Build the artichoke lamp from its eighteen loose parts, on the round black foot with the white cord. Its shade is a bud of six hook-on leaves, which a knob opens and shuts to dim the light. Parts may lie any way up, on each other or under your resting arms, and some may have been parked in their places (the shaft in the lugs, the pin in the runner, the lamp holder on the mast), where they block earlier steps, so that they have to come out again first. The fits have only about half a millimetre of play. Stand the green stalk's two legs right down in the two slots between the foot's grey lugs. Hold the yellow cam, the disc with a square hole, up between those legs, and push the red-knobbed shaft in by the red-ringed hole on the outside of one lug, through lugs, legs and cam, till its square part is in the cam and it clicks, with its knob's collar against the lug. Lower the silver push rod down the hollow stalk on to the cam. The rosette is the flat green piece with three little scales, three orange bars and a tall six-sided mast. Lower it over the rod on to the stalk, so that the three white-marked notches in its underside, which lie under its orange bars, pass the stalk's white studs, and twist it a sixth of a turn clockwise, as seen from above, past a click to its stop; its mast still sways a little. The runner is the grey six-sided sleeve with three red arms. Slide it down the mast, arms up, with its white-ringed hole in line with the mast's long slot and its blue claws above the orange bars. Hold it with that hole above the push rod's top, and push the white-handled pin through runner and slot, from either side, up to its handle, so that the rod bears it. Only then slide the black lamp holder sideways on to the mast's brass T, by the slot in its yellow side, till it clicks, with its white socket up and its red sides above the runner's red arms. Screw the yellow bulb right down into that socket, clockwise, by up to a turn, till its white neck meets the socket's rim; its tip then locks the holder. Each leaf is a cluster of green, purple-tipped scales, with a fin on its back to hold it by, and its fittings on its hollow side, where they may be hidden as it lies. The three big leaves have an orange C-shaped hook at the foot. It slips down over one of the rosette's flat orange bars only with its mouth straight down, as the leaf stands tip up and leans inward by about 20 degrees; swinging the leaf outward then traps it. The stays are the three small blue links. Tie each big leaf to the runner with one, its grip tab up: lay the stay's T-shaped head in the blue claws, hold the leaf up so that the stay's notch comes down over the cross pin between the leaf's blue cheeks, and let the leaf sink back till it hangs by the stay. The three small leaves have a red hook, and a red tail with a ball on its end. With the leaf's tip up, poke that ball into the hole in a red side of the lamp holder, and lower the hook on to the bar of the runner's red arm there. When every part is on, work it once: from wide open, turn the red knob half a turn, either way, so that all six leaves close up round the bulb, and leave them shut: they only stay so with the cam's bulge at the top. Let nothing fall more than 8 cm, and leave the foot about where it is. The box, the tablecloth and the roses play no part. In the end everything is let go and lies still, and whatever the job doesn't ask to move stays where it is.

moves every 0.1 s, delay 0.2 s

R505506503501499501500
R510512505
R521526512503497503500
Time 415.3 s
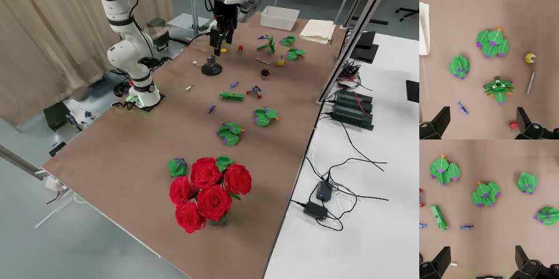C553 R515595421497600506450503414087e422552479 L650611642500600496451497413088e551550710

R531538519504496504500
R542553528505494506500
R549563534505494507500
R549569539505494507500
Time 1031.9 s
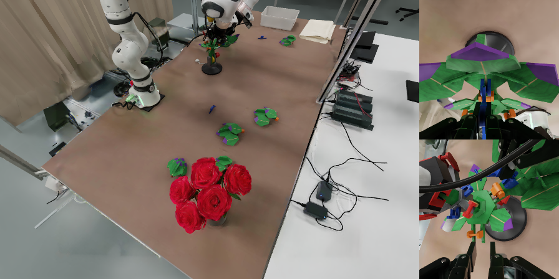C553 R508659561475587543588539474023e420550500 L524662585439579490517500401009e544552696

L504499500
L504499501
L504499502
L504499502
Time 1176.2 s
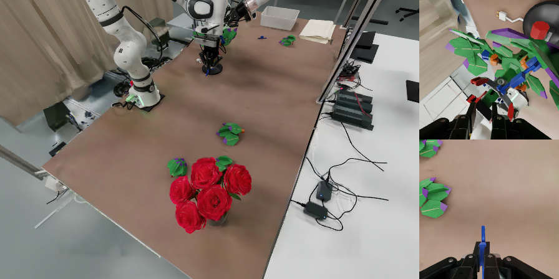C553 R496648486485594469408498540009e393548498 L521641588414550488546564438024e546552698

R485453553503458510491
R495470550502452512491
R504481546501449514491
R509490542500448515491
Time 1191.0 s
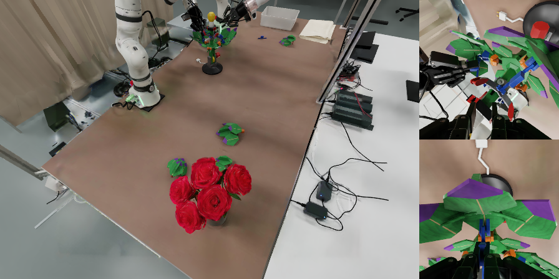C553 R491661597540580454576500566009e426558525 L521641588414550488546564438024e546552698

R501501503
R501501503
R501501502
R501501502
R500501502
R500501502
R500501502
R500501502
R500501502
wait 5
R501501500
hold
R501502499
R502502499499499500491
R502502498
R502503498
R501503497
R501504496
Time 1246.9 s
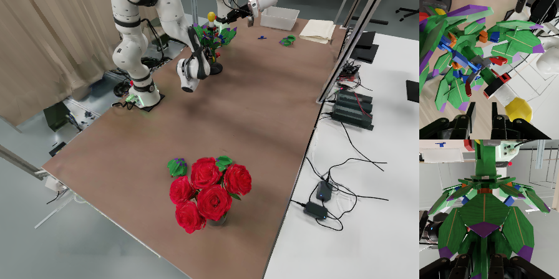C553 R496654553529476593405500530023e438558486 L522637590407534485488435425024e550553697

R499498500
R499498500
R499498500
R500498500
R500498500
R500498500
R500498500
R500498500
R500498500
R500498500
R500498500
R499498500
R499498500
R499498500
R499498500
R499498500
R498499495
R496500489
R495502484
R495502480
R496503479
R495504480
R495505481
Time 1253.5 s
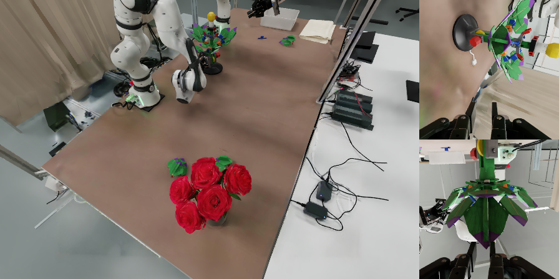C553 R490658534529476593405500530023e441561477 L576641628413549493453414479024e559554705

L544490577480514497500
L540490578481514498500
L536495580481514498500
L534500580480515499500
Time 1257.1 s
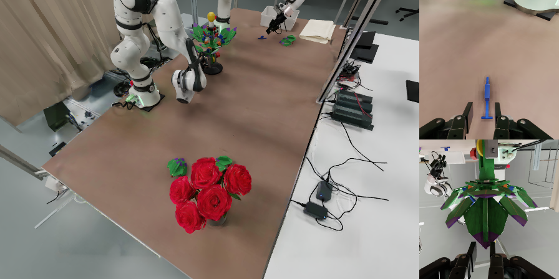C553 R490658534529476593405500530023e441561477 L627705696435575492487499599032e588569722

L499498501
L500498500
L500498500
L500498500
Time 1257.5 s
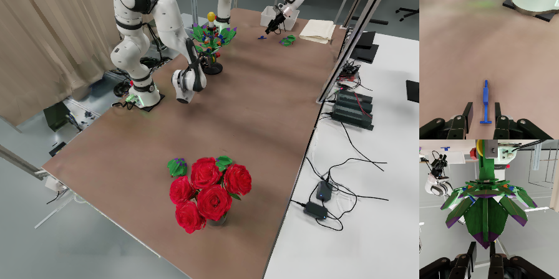C553 R490658534529476593405500530023e441561477 L626705696434575492487500599032e588569723

L500498500
L500498500
L500498500
L500498500
L500498500
L500497501
L494504500
L489510499501499500500
L484516498
L483517497e503503511
L486514497e504504514
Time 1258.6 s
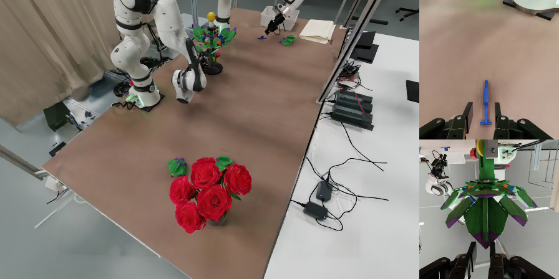C553 R490658534529476593405500530023e441561477 L623708696435576492488500599032e587568724

L490512497
L493512498501497501500
L494513498502497501500
L497511497502498501500e509510516
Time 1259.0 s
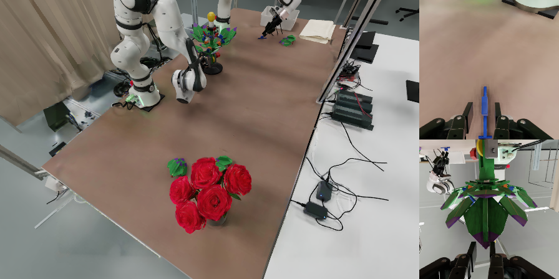C553 R490658534529476593405500530023e441561477 L619710696435576492488500599032e587568726

L497511496502498501500e509511519
L497511495501497502500
L497512496500496502500
L497513497500497502500
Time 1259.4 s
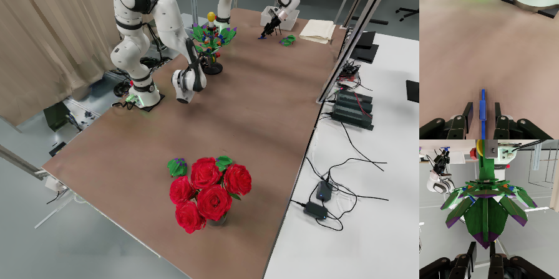C553 R490658534529476593405500530023e441561477 L617712696435576494489499599032e588569729

L498511496501497501500e508510513
L500508496e507509512
L501505495501497501500
L502504496500497501500
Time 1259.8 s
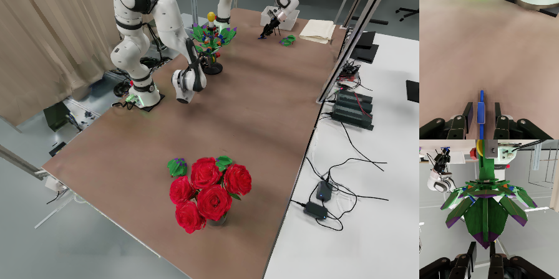C553 R490658534529476593405500530023e441561477 L616714696435576493489499599032e588570731

L502505497501497501500
L501505497
L501505496
L501505496
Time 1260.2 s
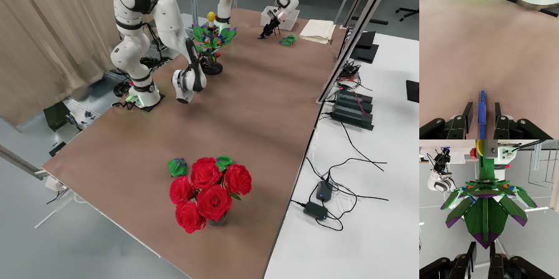C553 R490658534529476593405500530023e441561477 L616714696435576493489499599032e588570732

L502505496
L502505496
L502504497
L502504497
L502503498
L503503498
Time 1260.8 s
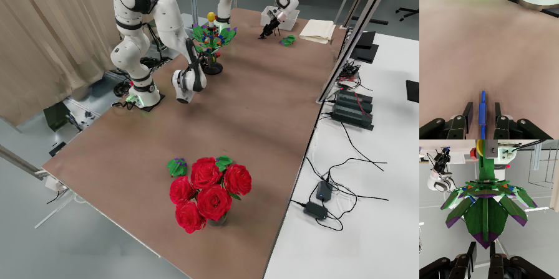C553 R490658534529476593405500530023e441560477 L616714696435576493488499599032e589571733

L503503498
L503503498
L503503498
L503503498
L503503497
L503502497
L503502498
L503501499
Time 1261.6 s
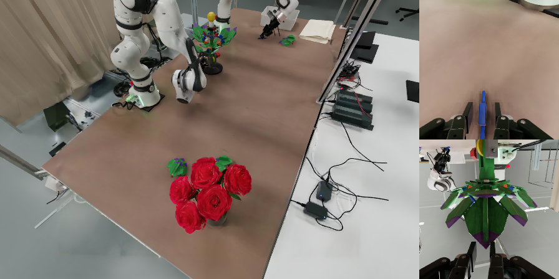C553 R490658534529476593405500530023e440560477 L616715696435576493486498599032e589571733

L503500499
L503499499
L503499499
L503499499
L502500499
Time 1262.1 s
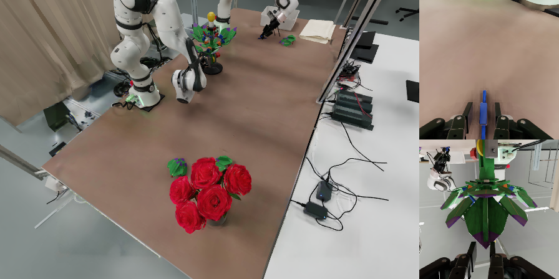C553 R490658534529476593405500530023e440560477 L616715695435576492486498599032e589572733

hold
hold
hold
hold
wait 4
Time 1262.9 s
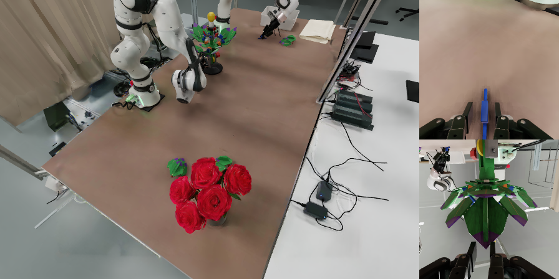C553 R490658534529476593405500530023e440560477 L617715695435576492486498599032e590572733

hold
L499498501
L499498501
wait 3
L499499501500500501468
L500499501500500500468
L500500500500500500470
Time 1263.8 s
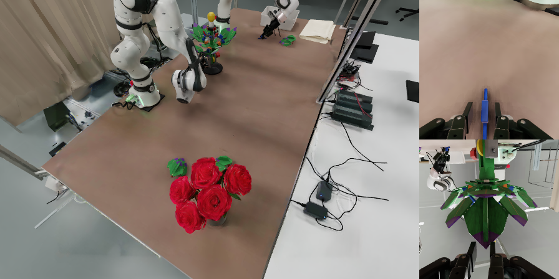C553 R490658534529476593405500530023e440560477 L617715695435575492486498599030e590572733

L500500500500500500487
L500500500500500500491
L500500500500500500491
L500500500500500500491
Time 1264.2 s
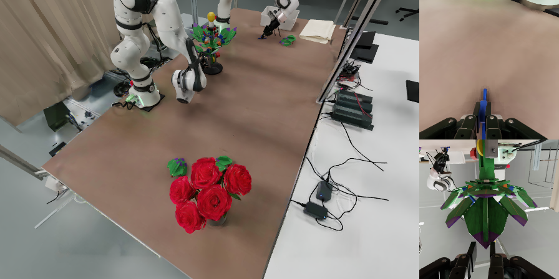C553 R490658534529476593405500530023e440560477 L617715695435575492486498599009e590572733

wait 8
R500498497499498496500 L498500500
R501495494498497492500 L497501500500501501491
R500491486497493482500 L495501500
R499487478496488473500 L494502500500501502491e503507513
R496485462496483463500 L494502500e504508516
R495487449496479457500 L494502499
R492494435497476453500 L496502499
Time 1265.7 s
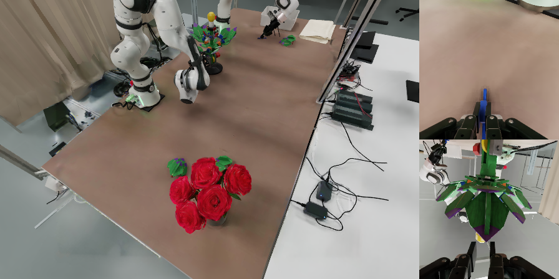C553 R490654531516476596405522521023e440561476 L616715696434575494488497599009e590572734

R489502427498473453500 L497501500499500502491
R495510439500470453500 L497500500e502506514
R503515454501468455500 L499499499e501506516
R515516486504466457500 L502497497499499499491
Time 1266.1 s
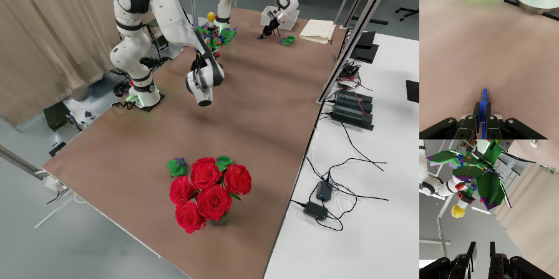C553 R486649513482486597425566495023e442562474 L615715696433574494488497599009e590574738

R524515512506465458500 L505496498
R527513532508466462500 L509480505499498498491
R527512541509468465500 L513464511e479484510
R524512539510472470500 L516442524499499497491e467473508
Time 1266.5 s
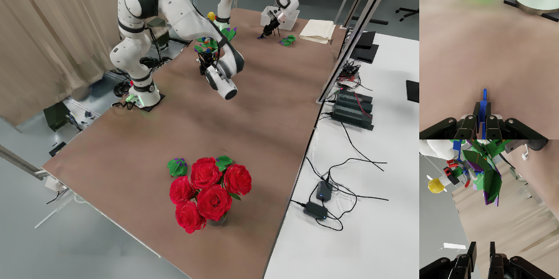C553 R492650516447504585471593477023e448566476 L617712696433574493487498599009e588573741

R522512533510476474500 L519427537500499497491
R518512523510481479500 L517419548501500497491
R516513516510485484500 L514416551501501497491
R513513509509488488500 L518421522506498498491
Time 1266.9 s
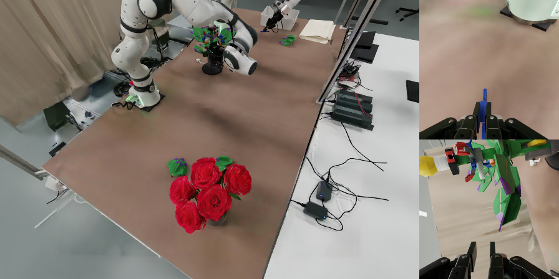C553 R497649530433515572500598479023e452568481 L623696704434574492485498599009e583568743

R511514505508490491500 L523427494510495498491e481482480
R509515500506492494500 L527450458514493497491e502496480
R507515496504494497500 L528470434515491497491
R505516493504495499500 L524487422516491497491
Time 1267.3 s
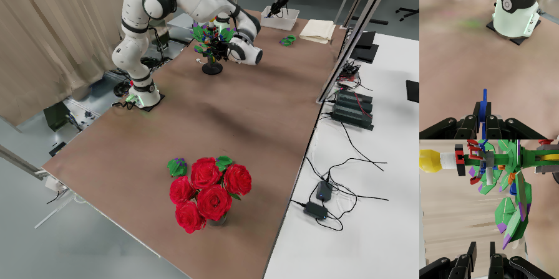C553 R499648535429519568512598484023e454569484 L630674710436577497481488597009e576562739

R504516492503496499500 L521496417516491498491
R504516491503496499500 L518501417516490498491
R504515492503496500500 L517502418516490497491
R504514492503496500500 L512503419516489496491
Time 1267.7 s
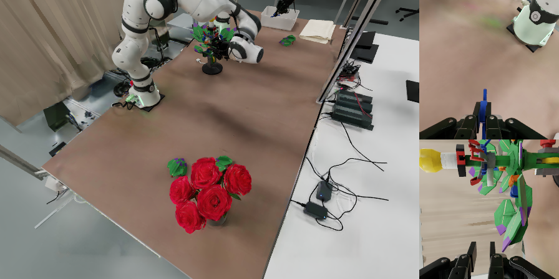C553 R500648535429520567513598485023e454569484 L635669685440580506471471591009e581564731

R504514492503496500500 L508501418516490495491
R503514492503496500500 L502500417516490494491
R503515492503496500500 L497498415516490492491
R503515492503496500500 L490498414516490491491e510519442
